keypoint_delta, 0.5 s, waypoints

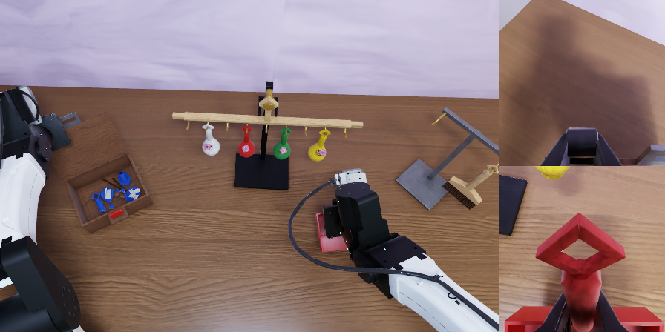R 212 716 301, 5 69 72, 99 -15 8, 14. L -426 654 430, -36 67 64, 87 0 49, 18. Camera 849, 2 88 47, 100 -2 0

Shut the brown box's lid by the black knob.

R529486548596463515566468495 L500496501494496499503496504
